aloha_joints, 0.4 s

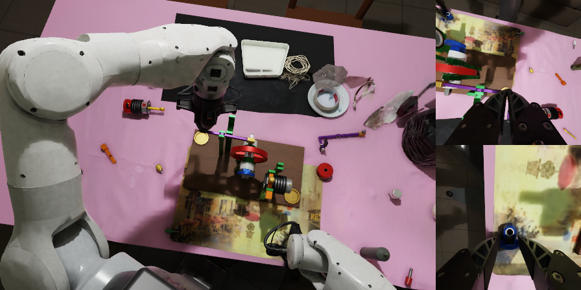R joints 5 -32 -44 -125 7 38 44, 254 -195 21, 0 0 -100, 90 44 0, 31. L joints -41 -67 63 -86 -43 -33 -69, 393 189 216, -29 0 -96, -50 86 15, 0. Camera 152 -5 960, 28 17 -95, 53 -85 0
[-0.708, -1.162, 1.104, -1.506, -0.751, -0.574, -1.202, 0.00, 0.082, -0.566, -0.772, -2.177, 0.122, 0.656, 0.764, 0.39]

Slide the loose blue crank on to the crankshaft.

[-0.708, -1.162, 1.104, -1.506, -0.751, -0.574, -1.202, 0.00, 0.076, -0.570, -0.772, -2.173, 0.122, 0.656, 0.760, 0.00]
